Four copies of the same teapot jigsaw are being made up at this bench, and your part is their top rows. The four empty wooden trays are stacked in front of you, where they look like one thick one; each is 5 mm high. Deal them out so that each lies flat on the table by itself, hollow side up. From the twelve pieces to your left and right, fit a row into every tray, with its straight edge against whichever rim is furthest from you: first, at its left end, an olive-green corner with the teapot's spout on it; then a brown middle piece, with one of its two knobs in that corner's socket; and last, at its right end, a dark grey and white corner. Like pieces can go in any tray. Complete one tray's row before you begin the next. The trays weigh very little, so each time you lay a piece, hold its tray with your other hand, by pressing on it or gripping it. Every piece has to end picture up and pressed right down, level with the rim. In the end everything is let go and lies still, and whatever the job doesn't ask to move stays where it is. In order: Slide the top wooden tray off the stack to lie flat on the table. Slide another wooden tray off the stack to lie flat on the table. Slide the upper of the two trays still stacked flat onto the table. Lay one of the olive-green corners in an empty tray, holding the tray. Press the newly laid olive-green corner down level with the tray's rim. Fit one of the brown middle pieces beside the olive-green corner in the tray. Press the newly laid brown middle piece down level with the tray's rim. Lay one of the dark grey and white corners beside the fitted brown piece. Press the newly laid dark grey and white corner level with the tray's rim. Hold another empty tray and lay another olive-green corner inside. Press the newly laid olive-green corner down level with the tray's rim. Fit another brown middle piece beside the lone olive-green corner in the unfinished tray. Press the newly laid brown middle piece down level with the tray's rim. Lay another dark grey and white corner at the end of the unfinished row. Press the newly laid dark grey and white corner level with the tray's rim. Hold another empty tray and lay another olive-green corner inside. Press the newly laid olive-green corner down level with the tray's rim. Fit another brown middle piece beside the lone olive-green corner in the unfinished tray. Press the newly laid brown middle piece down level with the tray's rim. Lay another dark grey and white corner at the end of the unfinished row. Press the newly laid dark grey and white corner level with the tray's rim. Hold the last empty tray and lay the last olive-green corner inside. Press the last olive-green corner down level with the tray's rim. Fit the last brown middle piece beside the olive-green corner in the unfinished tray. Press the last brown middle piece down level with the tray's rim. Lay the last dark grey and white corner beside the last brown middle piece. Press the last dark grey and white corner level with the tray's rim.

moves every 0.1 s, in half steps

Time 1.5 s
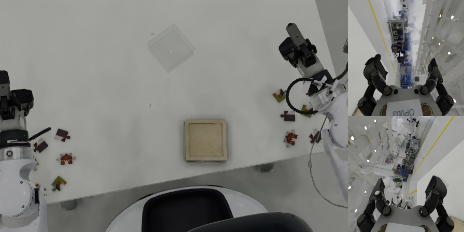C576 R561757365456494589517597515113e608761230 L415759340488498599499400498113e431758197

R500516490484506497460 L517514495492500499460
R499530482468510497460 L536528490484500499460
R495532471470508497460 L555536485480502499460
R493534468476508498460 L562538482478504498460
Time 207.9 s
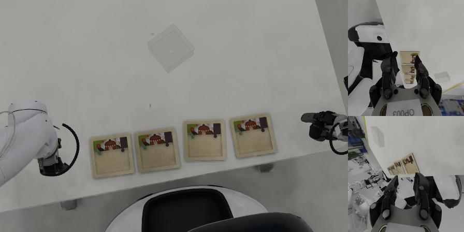C576 R582814326438571533562571466041e644712255 L429815304501600494487506599042e403698254

hold
hold
hold
hold
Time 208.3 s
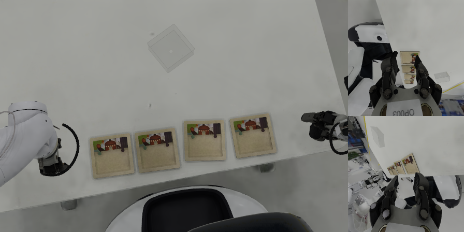C576 R583814326438571534562571466041e644712255 L429815304501600494487506599042e403698254

hold
hold
hold
hold
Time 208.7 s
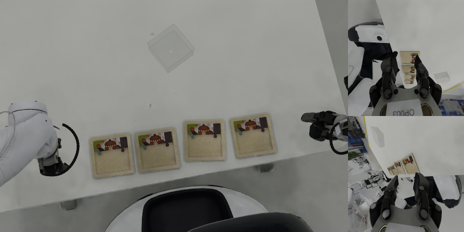C576 R583814326438571534562571466041e644712255 L429815304501600494487506599042e403698254

hold
hold
hold
hold
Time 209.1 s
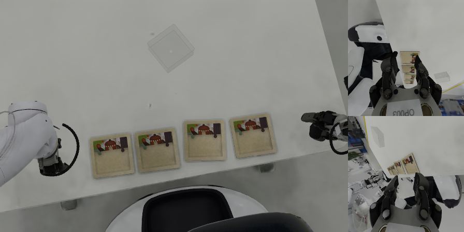C576 R583814326438571534562571466041e644712255 L429815304501600494487506599042e403698254

done
